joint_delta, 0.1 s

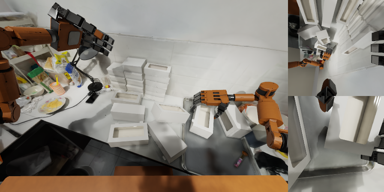R joints 152 -52 -92 -32 -89 -102 85, 549 -505 80, -16 -38 -91, -93 -26 27, 92, tips -124 -29 149, -206 -149 120, -176 -175 121, -145 -197 111. L joints -153 -58 -78 112 -38 -84 103, 597 201 566, -36 -86 -36, 57 10 -81, 121, tips -131 38 143, -217 178 106, -192 209 104, -161 232 93. Torso joints 630. Base. Head 0 45. Camera 89 2 708, 72 -1 -70, 0 -100 0

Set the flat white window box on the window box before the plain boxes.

R498508531417511491587498t499499499i500500499m500500499r499499499 Lt500499500i500500500m500500501r500500500 B500500500
